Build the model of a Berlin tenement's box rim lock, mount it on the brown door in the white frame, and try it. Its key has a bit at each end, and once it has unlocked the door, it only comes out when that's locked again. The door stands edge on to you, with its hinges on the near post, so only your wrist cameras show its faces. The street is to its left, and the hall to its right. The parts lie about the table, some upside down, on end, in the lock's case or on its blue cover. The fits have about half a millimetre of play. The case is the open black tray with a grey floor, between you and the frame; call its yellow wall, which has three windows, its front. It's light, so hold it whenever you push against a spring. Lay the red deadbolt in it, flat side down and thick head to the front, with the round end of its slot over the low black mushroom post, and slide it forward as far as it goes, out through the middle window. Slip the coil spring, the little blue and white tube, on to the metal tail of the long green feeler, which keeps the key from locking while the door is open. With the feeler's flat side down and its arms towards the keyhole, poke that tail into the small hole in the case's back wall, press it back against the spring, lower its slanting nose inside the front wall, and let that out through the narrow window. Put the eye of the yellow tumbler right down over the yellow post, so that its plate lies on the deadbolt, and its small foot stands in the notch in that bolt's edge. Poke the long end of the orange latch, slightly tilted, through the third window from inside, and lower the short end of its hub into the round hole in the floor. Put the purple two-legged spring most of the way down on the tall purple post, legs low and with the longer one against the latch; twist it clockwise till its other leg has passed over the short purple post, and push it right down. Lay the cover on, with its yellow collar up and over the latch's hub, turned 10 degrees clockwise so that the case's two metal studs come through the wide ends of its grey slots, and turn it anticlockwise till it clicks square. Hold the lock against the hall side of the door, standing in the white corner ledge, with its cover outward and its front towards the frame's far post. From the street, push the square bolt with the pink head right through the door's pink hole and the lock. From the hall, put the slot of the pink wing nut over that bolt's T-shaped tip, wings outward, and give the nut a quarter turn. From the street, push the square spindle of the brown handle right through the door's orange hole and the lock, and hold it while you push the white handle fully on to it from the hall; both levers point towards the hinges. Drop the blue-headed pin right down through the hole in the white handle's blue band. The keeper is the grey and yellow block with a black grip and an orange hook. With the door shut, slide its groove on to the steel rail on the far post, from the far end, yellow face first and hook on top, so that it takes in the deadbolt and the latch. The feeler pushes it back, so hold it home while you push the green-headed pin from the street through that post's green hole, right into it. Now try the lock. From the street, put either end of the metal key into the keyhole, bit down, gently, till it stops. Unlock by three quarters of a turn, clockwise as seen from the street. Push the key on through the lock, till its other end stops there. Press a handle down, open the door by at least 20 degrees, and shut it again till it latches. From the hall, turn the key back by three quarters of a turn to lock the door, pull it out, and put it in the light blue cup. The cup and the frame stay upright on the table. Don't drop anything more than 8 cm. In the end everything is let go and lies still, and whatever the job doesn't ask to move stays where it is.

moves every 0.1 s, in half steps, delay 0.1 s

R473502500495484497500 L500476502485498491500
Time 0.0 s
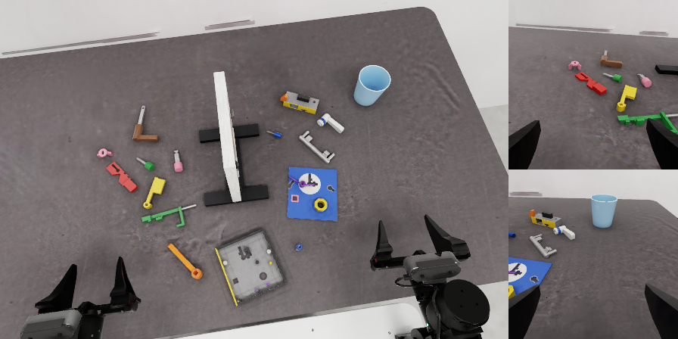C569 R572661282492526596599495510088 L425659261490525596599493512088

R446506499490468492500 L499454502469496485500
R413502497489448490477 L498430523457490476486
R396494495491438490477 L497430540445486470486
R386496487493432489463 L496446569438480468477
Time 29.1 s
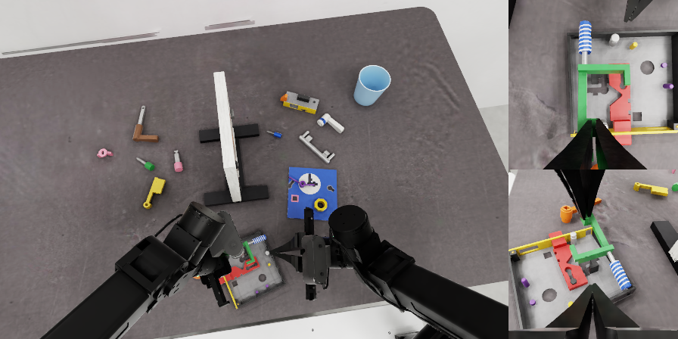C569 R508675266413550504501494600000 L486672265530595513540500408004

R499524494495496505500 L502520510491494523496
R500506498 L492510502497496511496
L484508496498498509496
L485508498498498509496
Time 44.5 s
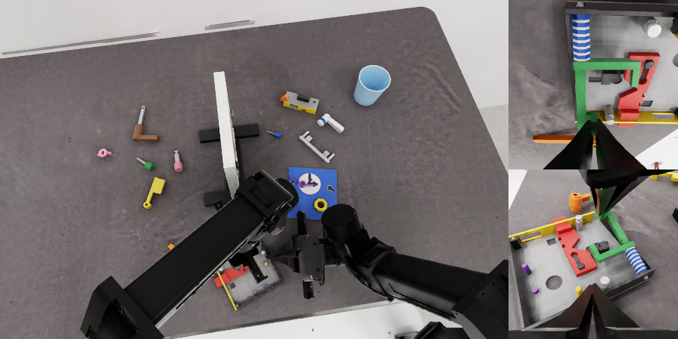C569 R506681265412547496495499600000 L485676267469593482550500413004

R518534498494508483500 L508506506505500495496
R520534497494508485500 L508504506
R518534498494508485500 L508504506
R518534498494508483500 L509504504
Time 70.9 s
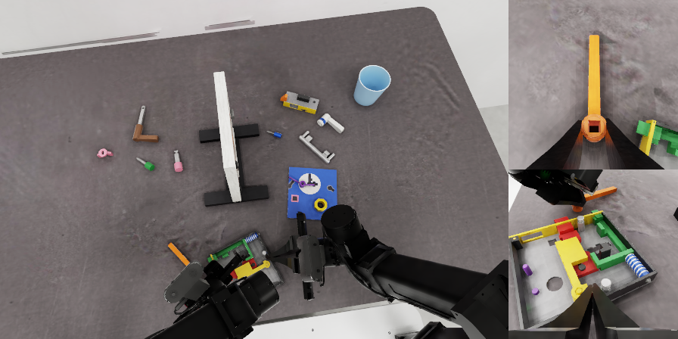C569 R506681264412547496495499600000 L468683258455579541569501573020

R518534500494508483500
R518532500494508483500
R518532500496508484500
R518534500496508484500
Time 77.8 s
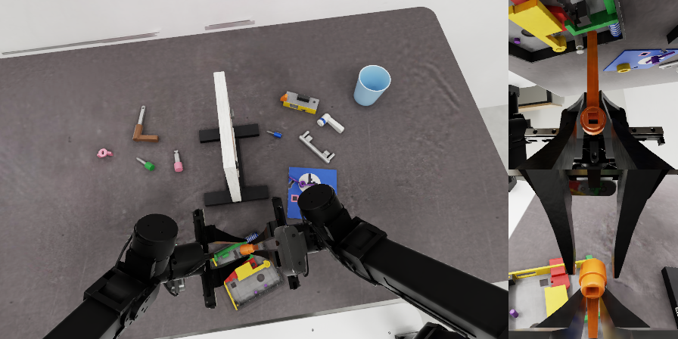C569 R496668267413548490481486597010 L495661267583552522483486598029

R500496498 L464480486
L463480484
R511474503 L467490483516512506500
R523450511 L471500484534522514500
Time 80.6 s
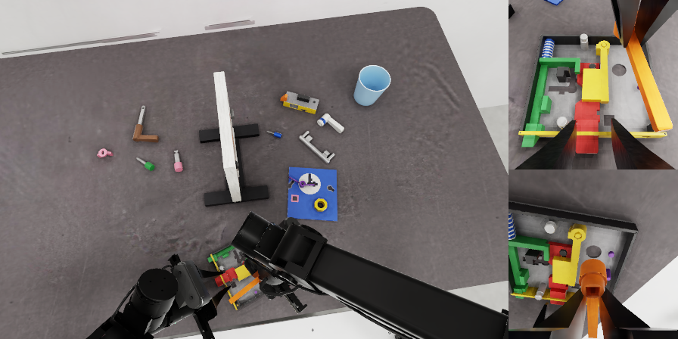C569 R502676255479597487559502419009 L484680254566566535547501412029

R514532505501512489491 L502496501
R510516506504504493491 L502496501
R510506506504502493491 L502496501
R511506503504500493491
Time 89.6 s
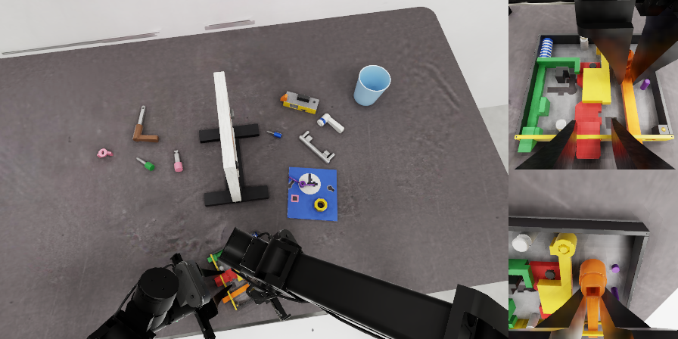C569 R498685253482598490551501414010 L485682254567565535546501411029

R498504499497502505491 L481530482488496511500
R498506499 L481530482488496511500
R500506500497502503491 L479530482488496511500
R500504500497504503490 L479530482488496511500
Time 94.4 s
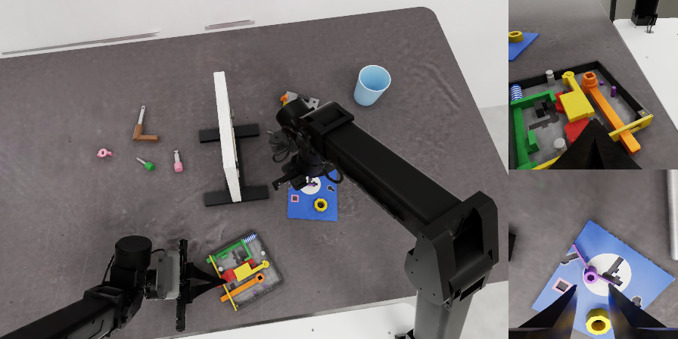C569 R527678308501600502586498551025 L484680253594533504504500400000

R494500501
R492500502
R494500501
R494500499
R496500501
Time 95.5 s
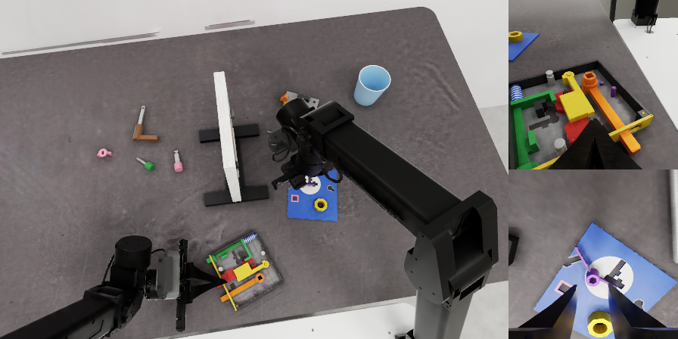C569 R526678309499600502586500552025 L484680253594533504505500400000

R503540495 L499516502499494502500
R500528500 L495518505498494507500
R499516502 L493522504494492510500
R500512502 L490528502493490512500
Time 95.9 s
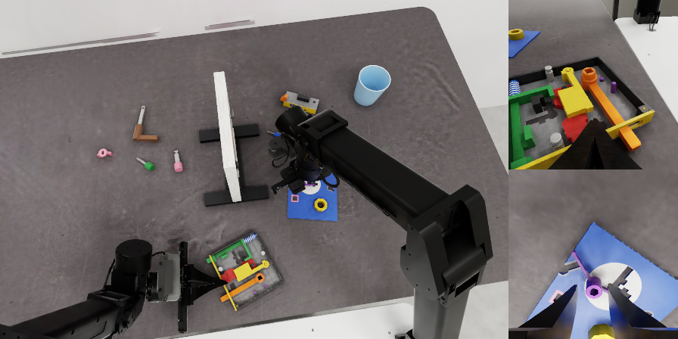C569 R526684308500600500586500552025 L484681252595532506506501400000

R500506500 L490526502493490512500
L490526502493492512500
R500502500502500500474 L490526502493492514500
R502502500502500500474 L490526502493492514500
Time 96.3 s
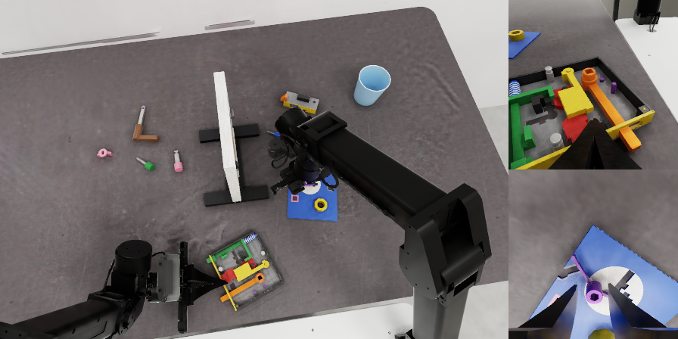C569 R526685308500600501586500551025 L484681252595531506506501400000

R502502500501500498487 L490526502493490514500
R500500500501500498487 L488526503493490514500
R502500500500500498487 L488526503493490512500
L490526502493492512500
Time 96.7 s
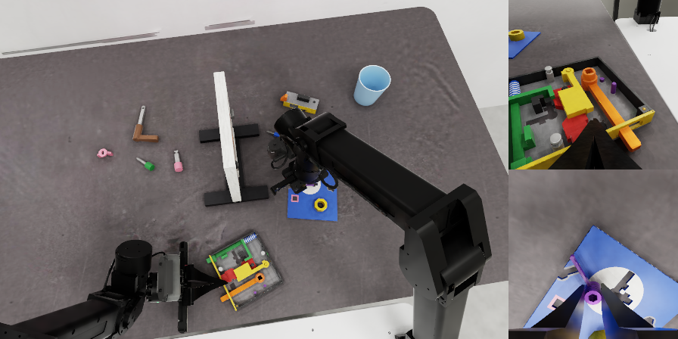C569 R526685308500600501586499552013 L484681252595532506506501400000

L491524504495492512500
L490524502493492512500
L490524502493492512500
L490524502493492512500
L490524502495490512500
L490524502495490514500
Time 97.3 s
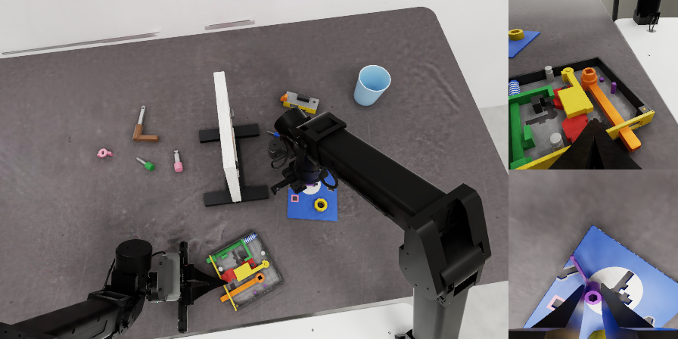C569 R526685308501600501586499552013 L484681252595531506506501400000

L491524504495492514500
L491524504493492512500
L490524502493492512500
L490524502495492512500
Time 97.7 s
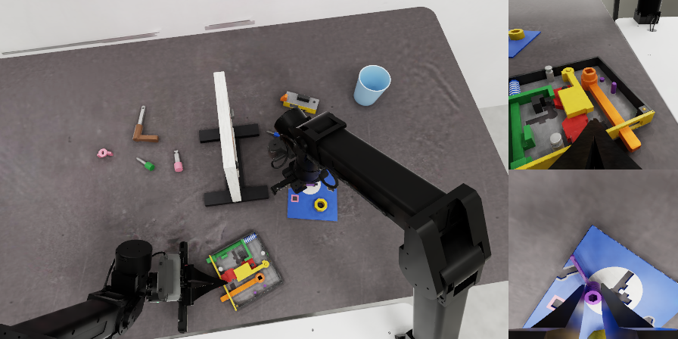C569 R526685308501600501586499552013 L484681252595532506506501400000

L490524502495492512500
R500476498 L490524502495492512500
R500450498 L491524504495492512500
R483442465500488502490 L491524504495492512500
R466448430502474501490 L491524504495492512500
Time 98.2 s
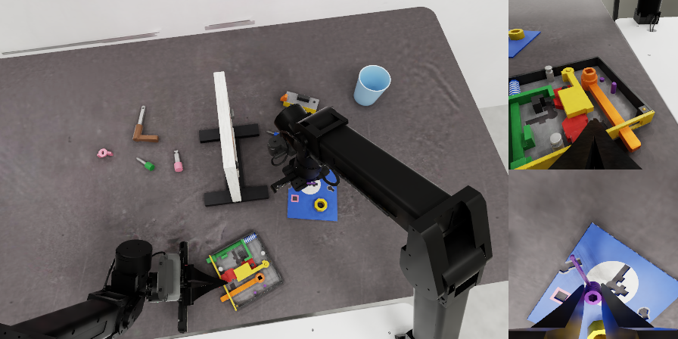C569 R526680308501600501586499552013 L484681252595532506506501400000

R460460403500464500490 L490524502495492512500
R462468396500460500490 L490524502495492512500
R472472396500460500490 L491524504495492512500
R476476395500460500490 L491524504495492512500
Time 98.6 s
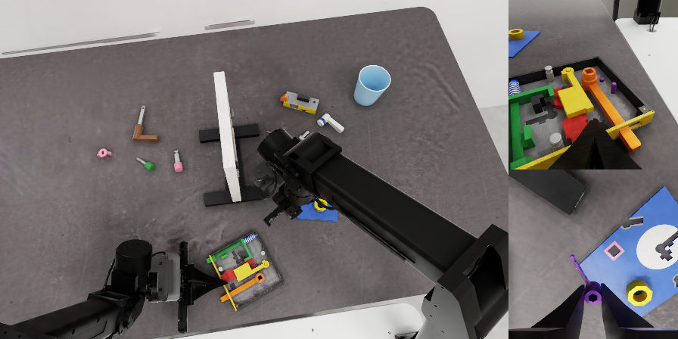C569 R520674292501600501574499567013 L484681252595532506506501400000

R478482396500460500490 L491524504495492512500
R477486397500460502490 L490524502495492514500
R463498400500462502490 L490524502495492514500
R450506405500464502490 L491524504495490514500
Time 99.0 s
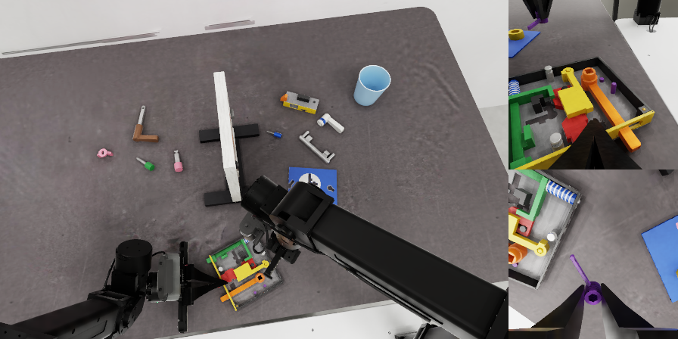C569 R516671272501600500554499584013 L484681252595532506506500400000

R436516417502472501490 L491524504495492512500
R430522425503478503490 L489524505495492512500
R437526437501486504490 L490524502495492512500
R448522447501488504490 L490524502495492512500
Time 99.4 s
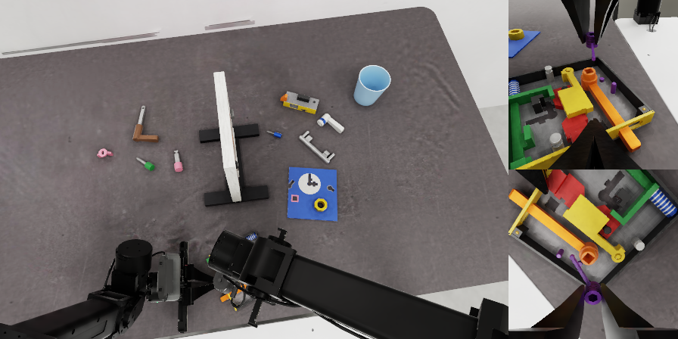C569 R504675252501600500534499594013 L484681252595532506506501400000

R468526469501494504490 L491524504495492512500
R482534486 L491524504495492512500
R493522498 L491524504495492512500
R495508497 L491524504495490512500
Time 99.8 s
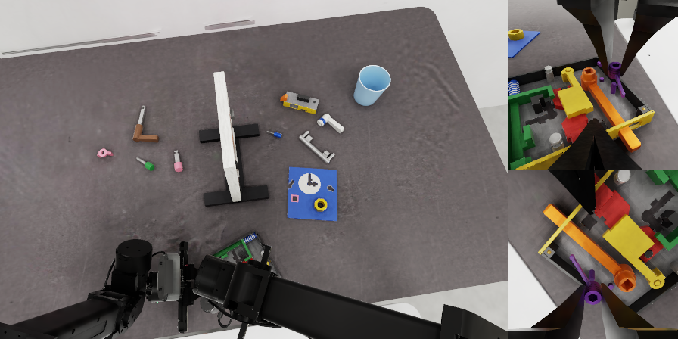C569 R499680247500600501530499595013 L484681252595532506506500400000

R495498497 L490524502495490512500
L491524504495492514500
L491524504495492514500
L490524502493492512500
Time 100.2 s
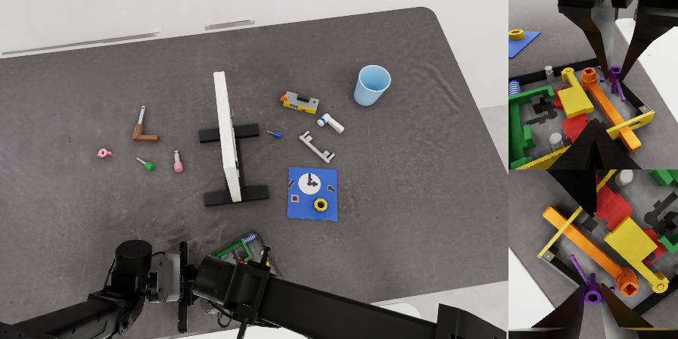C569 R499681247500600501530499595013 L484681252595531506506501400000

L489524505495492512500
L491524504495492512500
L490524502495492512500
L490524502495492512500
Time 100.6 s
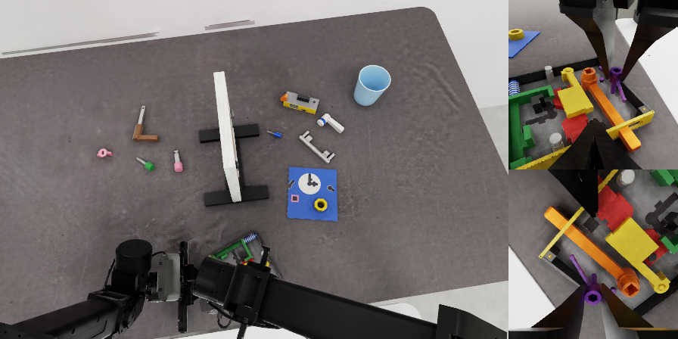C569 R499681247500600501530499595013 L484681252595532506506500400000

L491524504495492512500
L491524504495492514500
R499502502 L490524502495490514500
R497504505 L490526502495490514500
R497502503 L489524505495492512500
R499502502 L489524505495492512500
L490524502493492512500
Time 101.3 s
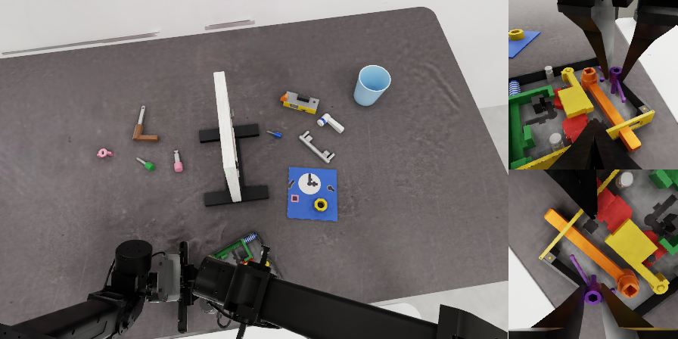C569 R499681247499600501530499595013 L484681252595532506506501400000

L491524504495492512500
L490524502495492512500
L490524502495492512500
L491524504495492512500
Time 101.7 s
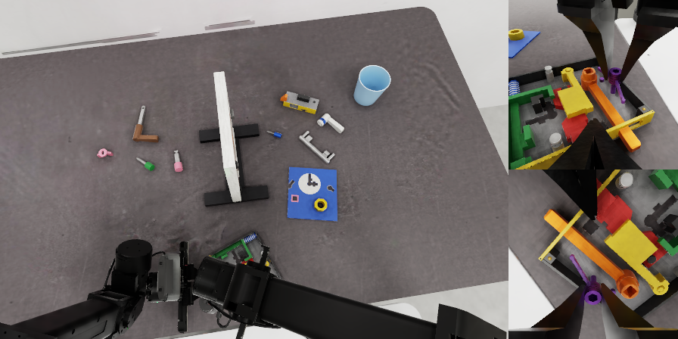C569 R499681247499600501530499595013 L484681252595532506506501400000

L491524504495492512500
L491524504495490512500
R500506500 L490524502495490514500
R500512500498498500490 L491524504495492514500
R500516500 L489524505495492512500
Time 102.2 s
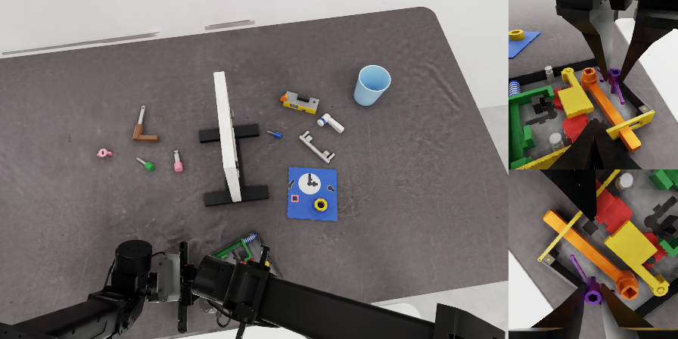C569 R498681247499600501530499595013 L484681252595532506506501400000

R500516500 L490524502493492512500
R498510500 L490524502495492512500
R500506500 L490524502495492512500
R500504500 L491524504495492512500
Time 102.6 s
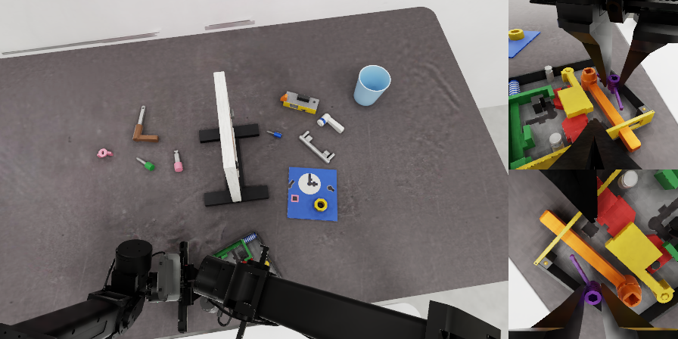C569 R499683247499600500529500596013 L484681252595532506506501400000

R498504500 L491524504495492512500
R500504500 L491524504495492512500
L491524504495492512500
R500500500 L490524502495492512500
L490524502495492514500
L491524504495490514500
L491524504495490514500
L489524505495490512500
L489524505495492512500
L491524504495492512500
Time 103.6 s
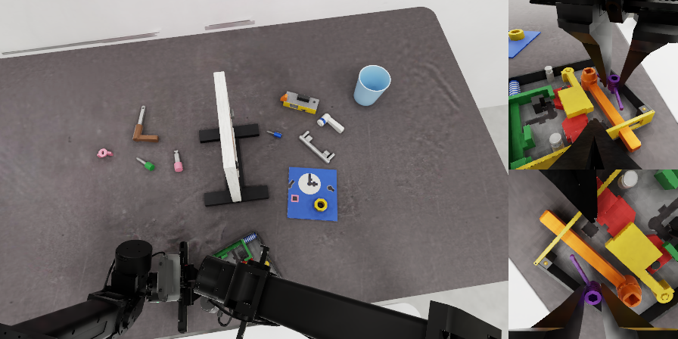C569 R499683247499600500529500596013 L484681252595532506506501400000

R500502500 L490524502493492512500
R500504500 L490524502495492512500
R500504500500518500490 L490524502495492512500
R500504500500534500490 L491524504495492512500
R498504500500542500490 L491524504495492512500
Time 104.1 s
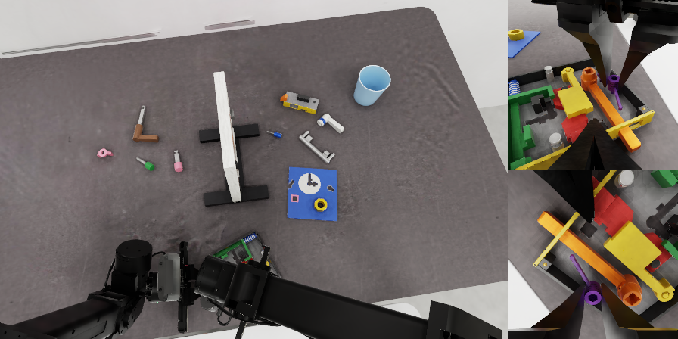C569 R499683247499600500535500594013 L484681252595532506506501400000

R500502500500544500490 L491524504495492512500
R500502500500538500490 L490524502495492512500
R500500500500532500490 L490524502495492512500
R500500498500528500490 L491524504495492514500
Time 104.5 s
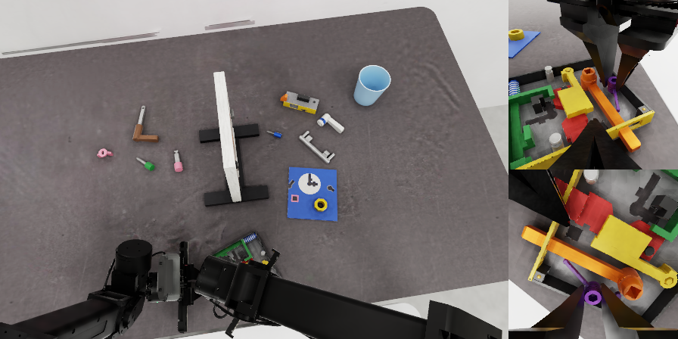C569 R498684247499600501555500584013 L484681252595532506506501400000

R500500500500530500490 L491524504495492512500
R500500502500522500490 L490524502495492512500
R501500504502512500490 L490524500495492512500
R501500506504508499490 L490524500493492512500
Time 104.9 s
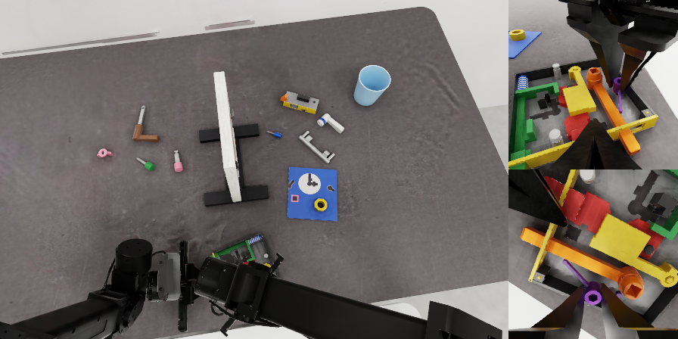C569 R498684247498600500564501577013 L484681253595532506506501400000

R502500508504506499490 L490524500493492512500
R502500508504506499490 L490524500493492512500
R502500508504506499490 L490524500493492512500
R502500508504506499490 L490524500493492512500
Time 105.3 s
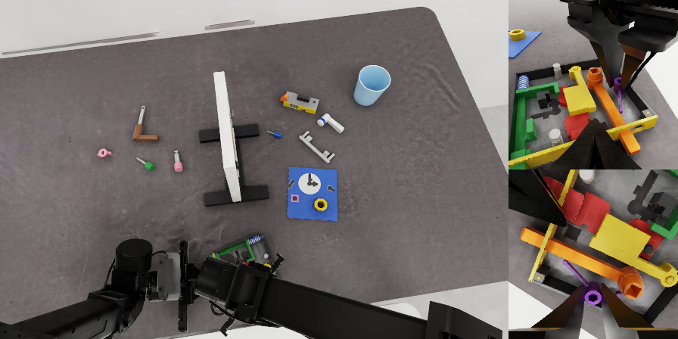C569 R498684247498600500565501576013 L484681253595532506506501400000

R502500508 L490524500493492512500
R502500508 L490524500493492512500
R504504507 L489524499493492512500
R504506507 L491524498493492512500
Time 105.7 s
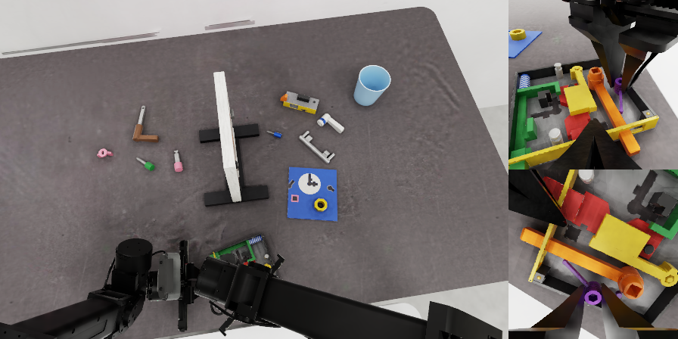C569 R498684246498600500566501575013 L484681253595532506506501400000

R502510508503498497490 L492524500493492512500
R502512508 L490524500493492512500
R502512508 L490524500495492512500
R502512508 L490524500493492512500
R502510508 L490524500492492510500
R502510508 L490524500492492510500
R502510508 L492524500493492512500
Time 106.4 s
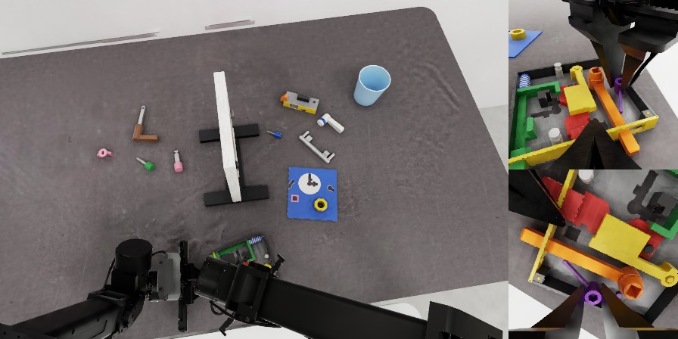C569 R498684246498600500566502575013 L484681253595532507506502400000

R502510508 L492524500493492512500
R502510508 L490524500493492512500
R502512508 L490524500493492512500
R501512504502498500490 L490524500493492512500
R500514500500500500490 L490524500493492512500
R500514500 L490524500493492512500
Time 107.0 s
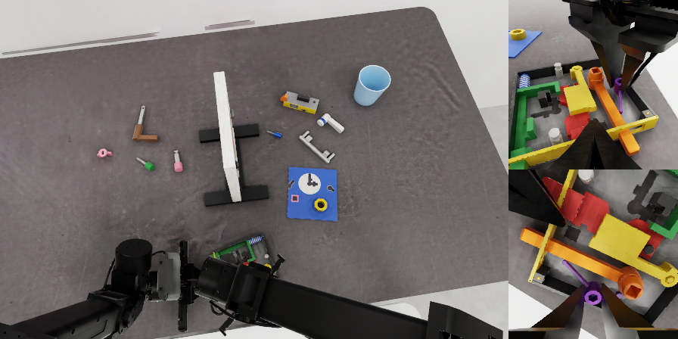C569 R498684246498600500566502575013 L484681253595532507506501400000

R500512500 L492524500493492512500
R500512500 L492524500493492512500
R500512500 L490524500495492512500
R500512500 L490524500495492512500
R500512500 L490524500495492512500
R500512500 L490524500493492512500
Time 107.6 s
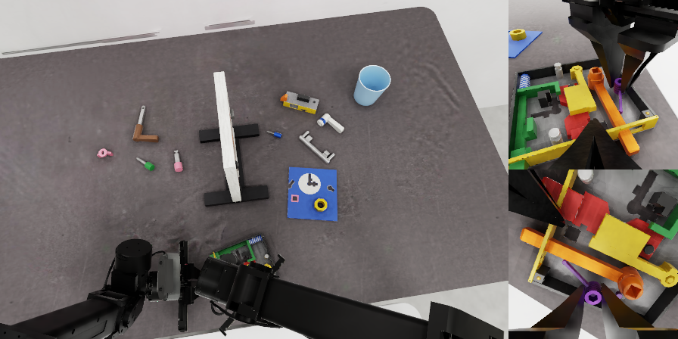C569 R498684247498600500566502575013 L484681253594532507507502400000

R500512500 L492524500493492512500
R500510500 L492524500493492512500
R500506500500504500490 L490524500493492512500
R500504500 L490524500493492512500
R500502500500506500490 L490524500493492512500
R500502500500510500490 L492524500492492510500
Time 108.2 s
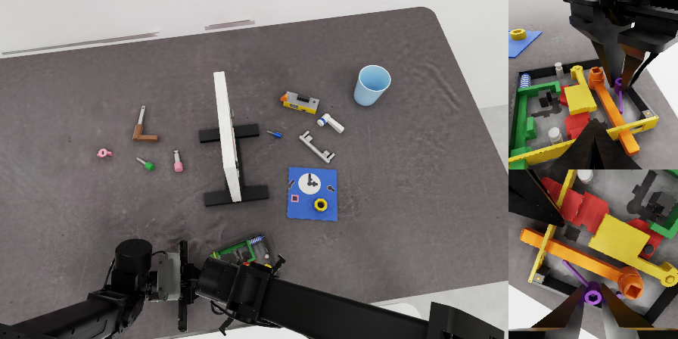C569 R498684246497600500567502574013 L484681253594532507507502400000

R500502500500514500490 L491524498492492510500
R500504502500510498490 L491524498492492510500
R500508502 L489524499493492512500
R500512502 L491524498493494512500
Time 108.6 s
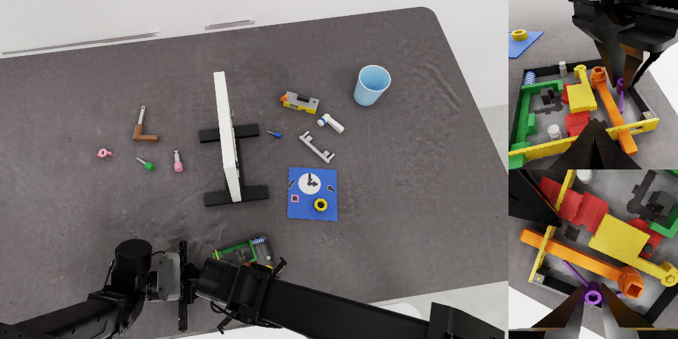C569 R498684246497600500572502570013 L484681253594532507507502400000

R501516504 L491524498490494511500
R501514504 L489524499492492510500
R501514504 L491524498492492510500
R501514504 L491524498492494510500
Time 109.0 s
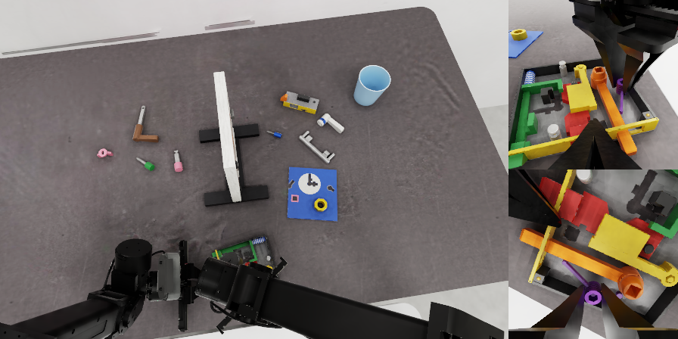C569 R498684246497600499572502569013 L484681253594532507507502400000

R501514504 L491524498493494512500
R499514504 L491524498493492512500
R499514504 L491524498493492512500
R501514504 L489524499493492512500
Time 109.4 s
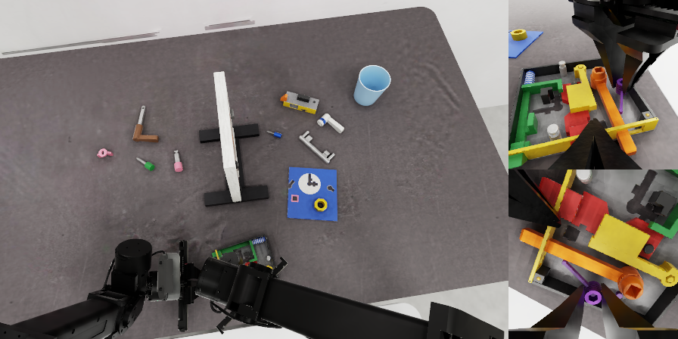C569 R498684246497600499572502569013 L484681253594532507507502400000

R501514504 L489524499492492510500
R500514502 L491524498492492510500
R500506502 L491524498492494510500
R500498500 L491524498490494511500
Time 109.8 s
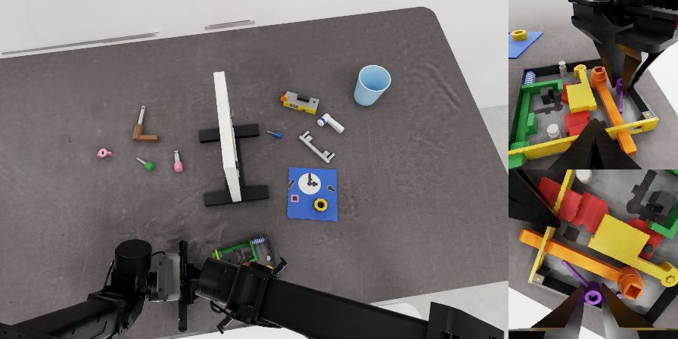C569 R498684246497600499572502569013 L484681253594532507507503400000

L491524498490492511500
R500500500 L491524498493492512500
R500498500498504499490 L491524498493492512500
R502500500497510497490 L490524500493492512500
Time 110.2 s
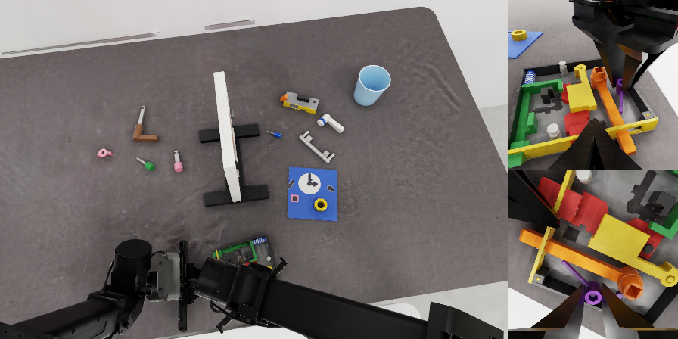C569 R498684246497600499572502569013 L484681253595532507507502400000

R502500500495514497490 L490524500492492510500
R502500500495518495490 L491524498490494511500
R502502501497512497490 L491524498490494511500
R502502501498506499490 L491524496490494511500
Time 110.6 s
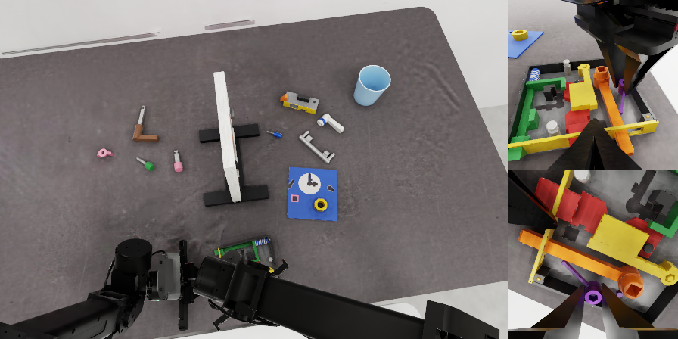C569 R497684246499600498577502563013 L484681254594532507507502400000

R502506501 L491524496492494510500
R502510501 L491522496492494510500
R502514501 L491522496492494510500
R502516501 L491524496492494510500
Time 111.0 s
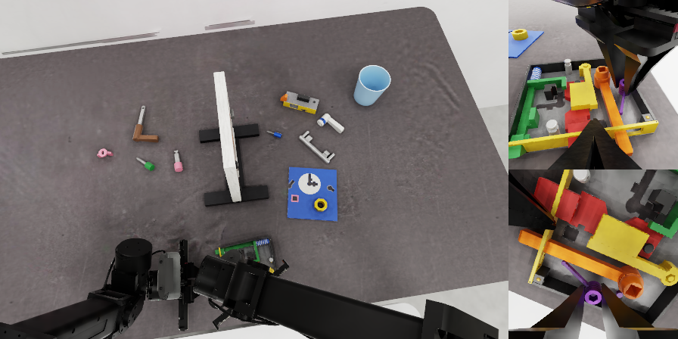C569 R497684246499600497579503562013 L484682254594532507507502400000

R500514502 L491522496492494510500
R500514502 L491522496492494510500
R500514502 L491524496492494510500
R500514502 L491524496492494510500
R500514502 L491522496492494510500
R500514502 L491522496492494510500
R502514501 L491522496492494510500
R500514502 L491522496492494510500
R500506502502498500490 L491524496492494510500
R500500500502494501490 L491524496492494510500
R500502500504494501490 L491522496492494510500
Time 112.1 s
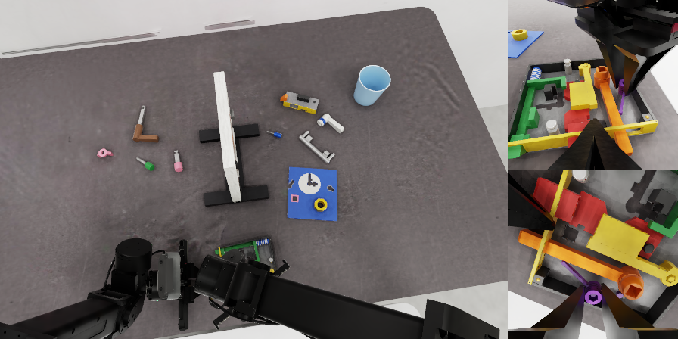C569 R497684246498600497579503561013 L484682254594532507507502400000

R500502500504492501490 L491522496492494510500
R500506500502492501490 L491522496492494510500
R500508500502494500490 L491522496492492510500
R500512500502494500490 L491524496492492510500
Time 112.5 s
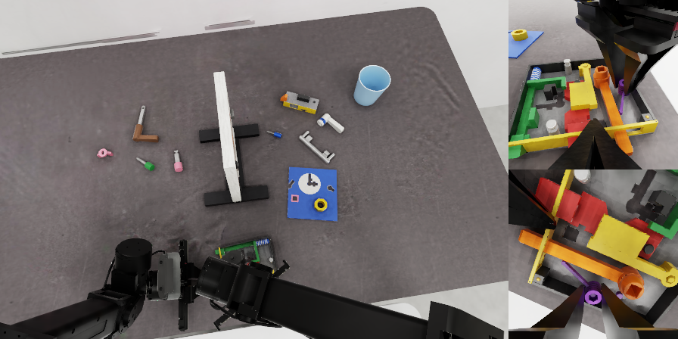C569 R497684246497600498578503562013 L484682253594532507507502400000

R500516500 L491522498492494510500
R500514500 L494516501494496508500
R500514500 L496516499494496508500
R500514500 L494516499496494507500
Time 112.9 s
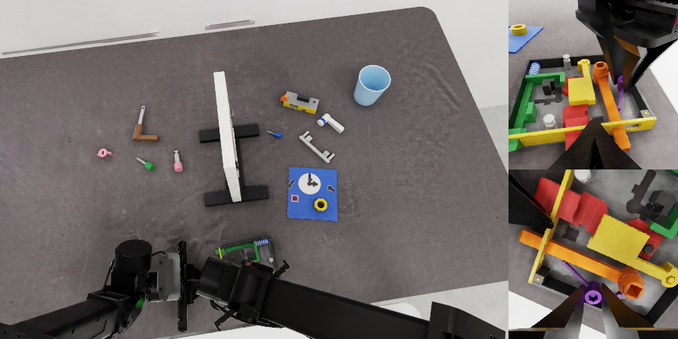C569 R497684246496600499578504562013 L484682253594533508508501400000

R500514500 L494516499496494507500
R500514500 L494516501496494507500
R500514500 L494516501494496508500
R500514500 L494516501494496508500
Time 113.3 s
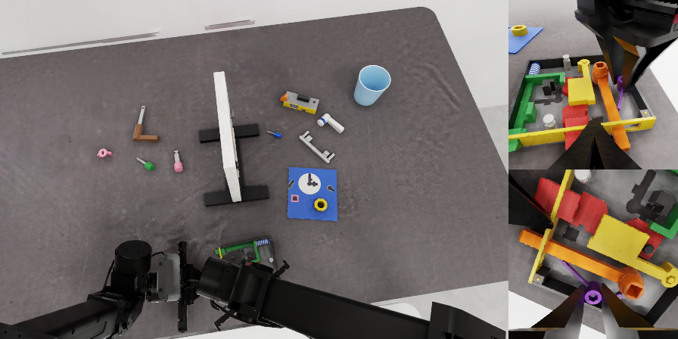C569 R497684246496600499578504562013 L484682253594533508508501400000

R500514500 L494516499494494508500
R500514500 L494516499496494507500
R500514500 L494516501496494509500
R500514500 L494516501496496507500
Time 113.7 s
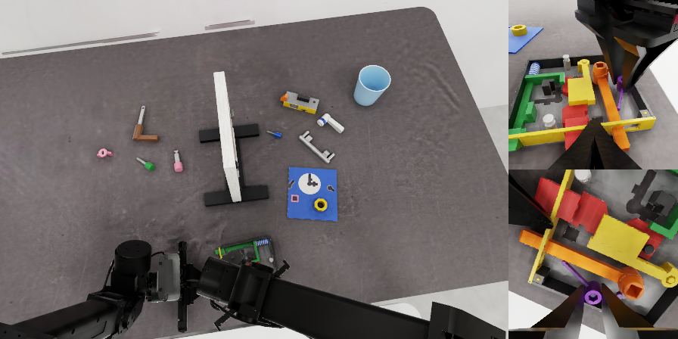C569 R497684246496600499578504563013 L484682253594533508508501400000

R500514500 L494516501494496508500
R500514500 L494516501494496508500
R500514500 L494516499496494509500
R500514500 L494516501496494509500
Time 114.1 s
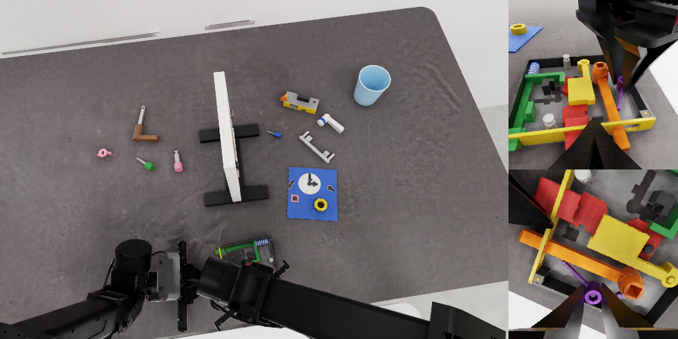C569 R497684246496600499578504563013 L484682253594533507508500400000

R500514500 L494516501496494509500
R500514500 L494516501496494507500
R500514500 L494516501496496507500
R500514500 L494516501496496507500
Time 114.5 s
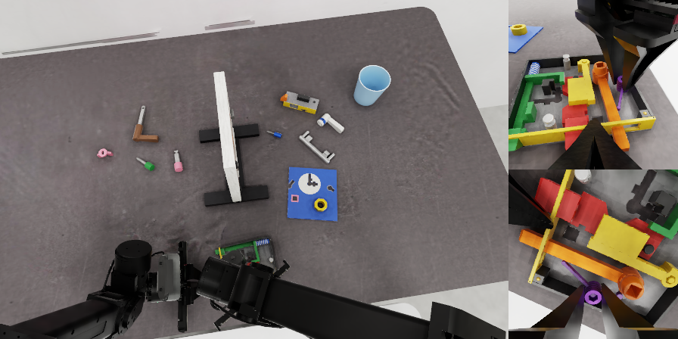C569 R497684246496600499578504563013 L484682253594534508508501400000

R500514500 L494516499496496507500
R500514500 L494516501496494507500
R500514500 L494516501496494507500
R500514500 L494516501496494507500
